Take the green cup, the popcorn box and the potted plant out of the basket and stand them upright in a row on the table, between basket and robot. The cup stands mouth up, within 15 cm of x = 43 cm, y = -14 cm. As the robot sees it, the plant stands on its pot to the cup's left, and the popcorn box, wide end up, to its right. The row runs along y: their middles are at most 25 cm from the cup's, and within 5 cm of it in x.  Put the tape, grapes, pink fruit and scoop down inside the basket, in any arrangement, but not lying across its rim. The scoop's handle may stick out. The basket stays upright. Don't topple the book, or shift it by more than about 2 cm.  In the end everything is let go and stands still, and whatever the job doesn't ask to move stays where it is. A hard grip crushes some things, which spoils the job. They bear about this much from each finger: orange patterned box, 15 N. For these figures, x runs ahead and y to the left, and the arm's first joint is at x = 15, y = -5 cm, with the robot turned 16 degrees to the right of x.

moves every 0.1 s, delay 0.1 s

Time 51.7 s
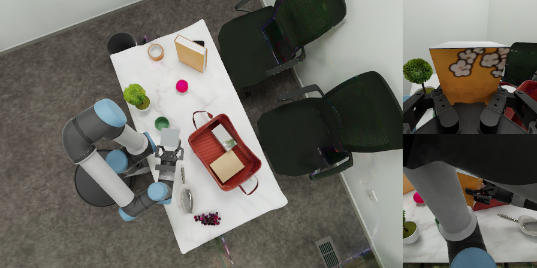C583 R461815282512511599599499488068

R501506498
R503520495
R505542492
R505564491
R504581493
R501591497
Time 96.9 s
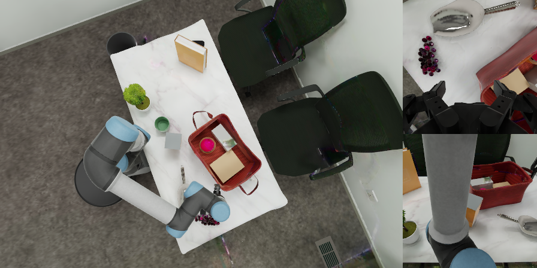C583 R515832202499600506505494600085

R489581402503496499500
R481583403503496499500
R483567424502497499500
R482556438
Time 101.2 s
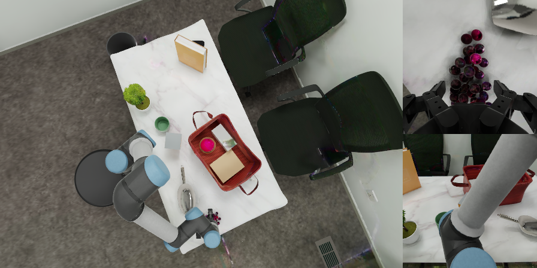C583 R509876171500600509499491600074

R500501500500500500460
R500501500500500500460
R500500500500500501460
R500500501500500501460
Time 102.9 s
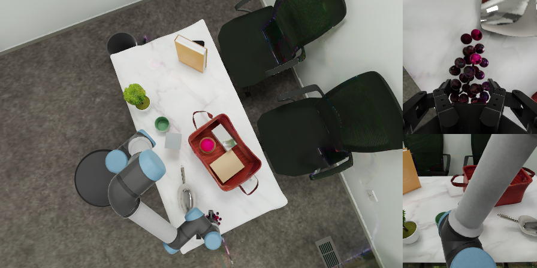C583 R510862174500600510502490600063

R516439539500510498490
R519440546500511497490
R522438555500512497490
R525435563500513497490
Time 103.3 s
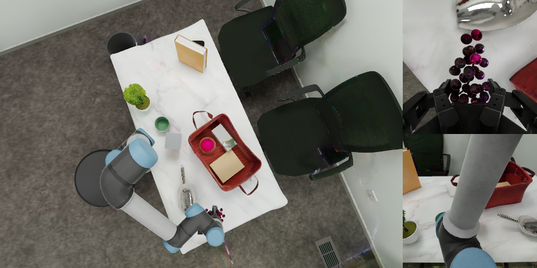C583 R514848184503599510511490599063

R520449550500511497490
R521449553500511497490
R522449556500511497490
R525446562500512497490
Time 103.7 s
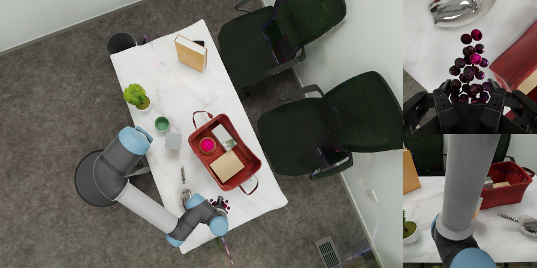C583 R520836198506599510520489597063

R527442568500513497490
R521454554500510498490
R521453556500510498490
R522453559500510498490
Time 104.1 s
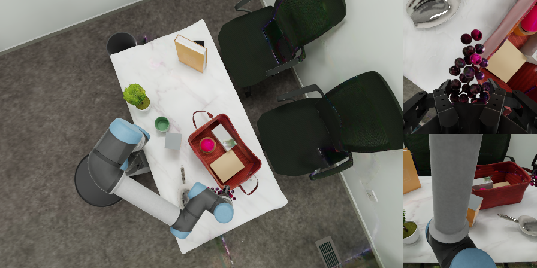C583 R525826211508599509529489595063

R518462547500508498490
R513471534500506498490
R507480520500503499490
R503487510
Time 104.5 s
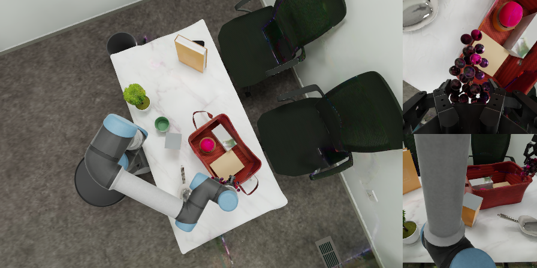C583 R530818223510599509535488593063

R501491504
R500493502
R500494500
R500496500
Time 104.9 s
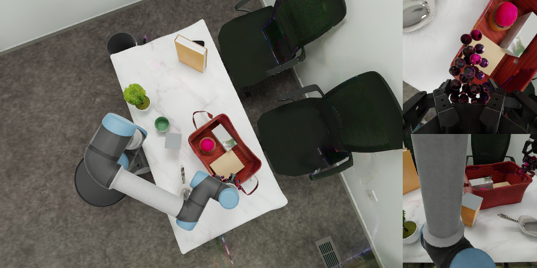C583 R530816224510599509536488593063

R500497499
hold
hold
hold
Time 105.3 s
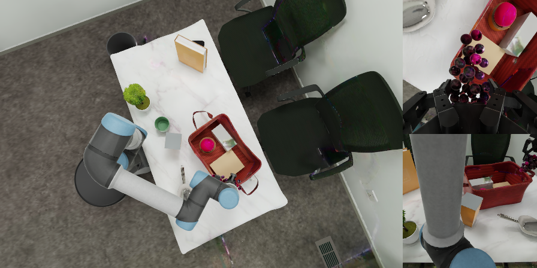C583 R530815224510599509536488593063

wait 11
R501504504500501500490
R505513516501504499490
R509525534502507498490
R513540555503511498490
R514552576504514497490
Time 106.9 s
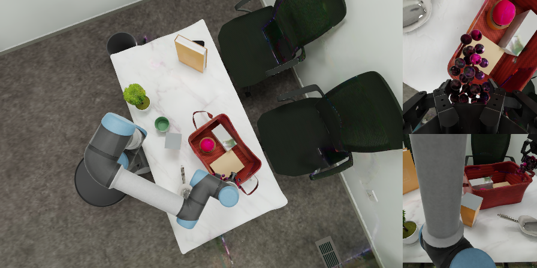C583 R532819228511599509539487591063

R511562594505517497490
R505568607507519497490
R501553586506515498490
R494553589507516498490
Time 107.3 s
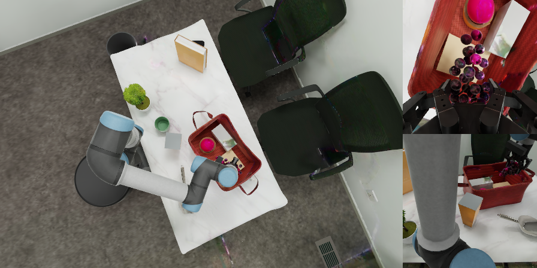C583 R535834250515598511551482584063

R488551587507515499490
R483550587507515499490
R480545580507514499490
R482534564506511499490
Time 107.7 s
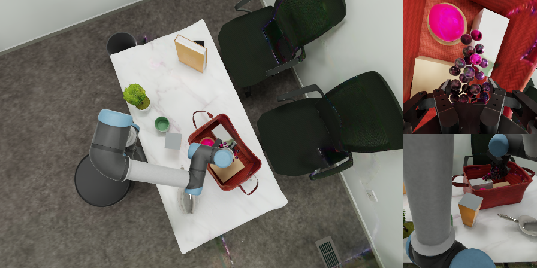C583 R532846270518597515561477576063

R486522543504507500490
R491513526503504500490
R495506514
R498503508
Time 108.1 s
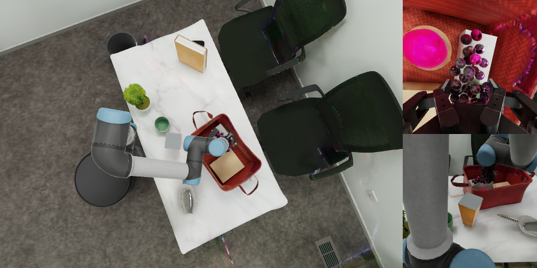C583 R529851280519597517565475571063

R499501505
R500500504
R500500503
hold
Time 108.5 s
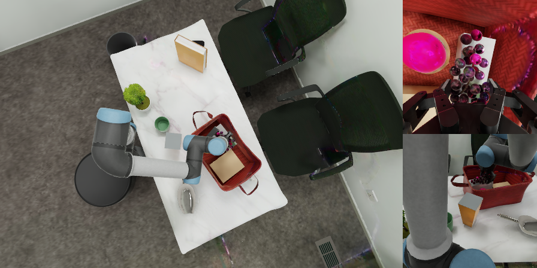C583 R529852281519597517566474571063

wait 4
R500502499
R500505499
R500506499
R500507499
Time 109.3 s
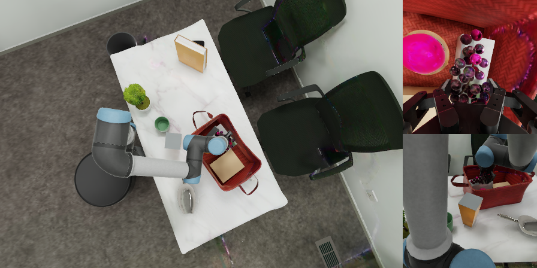C583 R529852281519597517565474571063

R500506499
R500504499
R499503499499500500514
R499502499499500500511
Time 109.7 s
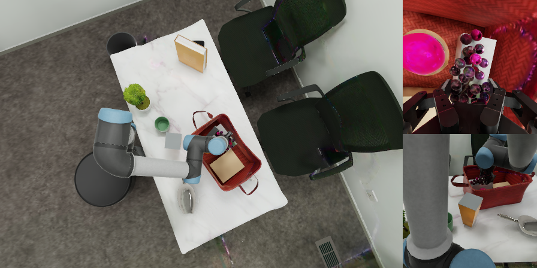C583 R529853281519597517565474571063

R499501499500500500511
R499501499500500500511
R500501499500500500511
R500500499
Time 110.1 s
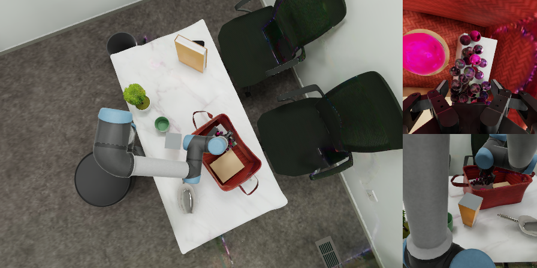C583 R529854281519597517565474571074

hold
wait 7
R500490501
R500480501
R499460500
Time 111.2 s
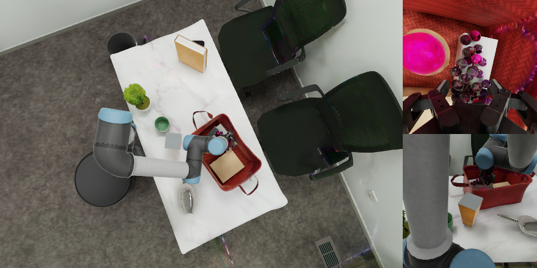C583 R529853281519597517566475571074

R498443499500501500500
R487434489499505501500
R477430479499508502500
R465432469498510503500
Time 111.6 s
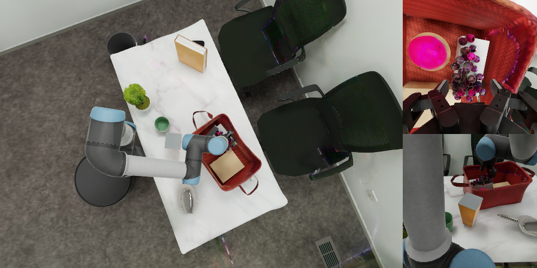C583 R527840279519597516567475570074

R457435461498512503500
R452439456498512503474
R448442453498512503474
R445446452498512503474
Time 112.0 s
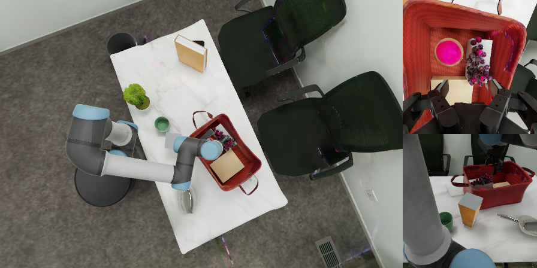C583 R517825270518598513574478564074

R444448451498512503490
R456461463498509503485
R470474475499506502500
R482485487499503501500
